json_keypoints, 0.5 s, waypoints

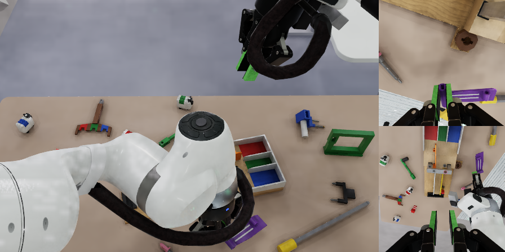R 481 -67 374, -11 29 -95, -94 -33 1, 24. L 299 -27 69, -7 -16 -99, 61 -79 8, 14. Camera -13 47 836, 62 -1 -79, -2 -100 0
{"right": {"points": [495.1, -101.0, 488.2, 502.1, -59.4, 373.7, 460.8, -74.0, 374.3]}, "left": {"points": [306.6, -8.2, 187.6, 308.9, -40.3, 70.7, 288.1, -13.4, 67.9]}}

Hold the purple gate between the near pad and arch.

{"right": {"points": [486.9, -123.6, 534.2, 488.2, -64.5, 427.5, 447.7, -54.2, 441.8]}, "left": {"points": [350.2, 23.2, 245.8, 382.6, -7.6, 134.0, 381.0, 12.3, 129.9]}}
